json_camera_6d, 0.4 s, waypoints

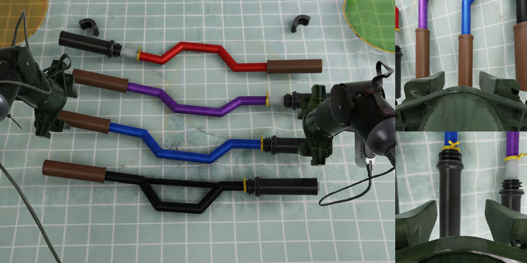R 208 4 859, -11 22 97, 7 -97 23, 59. L -257 -43 876, 13 24 96, -15 96 -22, 59. Camera 858, 1 -43 -90
{"right": {"position": [0.208, 0.004, 0.859], "rotation": [-0.991, -0.090, -0.096, 0.066, -0.971, 0.229], "gripper": 0.059}, "left": {"position": [-0.257, -0.043, 0.876], "rotation": [0.980, 0.119, -0.160, -0.153, 0.963, -0.220], "gripper": 0.059}}

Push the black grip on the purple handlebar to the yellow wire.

{"right": {"position": [0.231, -0.043, 0.837], "rotation": [-0.992, -0.086, -0.093, 0.062, -0.969, 0.240], "gripper": 0.060}, "left": {"position": [-0.246, -0.091, 0.857], "rotation": [0.979, 0.115, -0.171, -0.149, 0.968, -0.203], "gripper": 0.060}}
